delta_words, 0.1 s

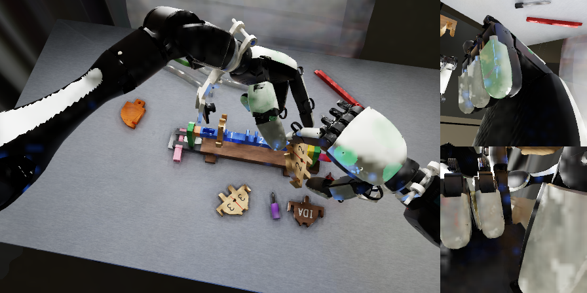R 137 529 210, -81 59 -2, 41 55 -73, 66, tips 37 119 70, 41 30 81, 24 77 -1, 40 74 -13, 55 71 -26. L 116 505 250, 59 20 -78, 58 56 59, 88, tips 14 -131 84, 17 -18 93, 15 -74 14, 32 -73 3, 49 -72 -7. Camera 750, 0 92 40, 100 0 0

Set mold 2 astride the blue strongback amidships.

R right 0 close 44t500500500i500500500r500500500 L down 2 near 1 tipaway 0 close 2t500500500i500499500r500500500
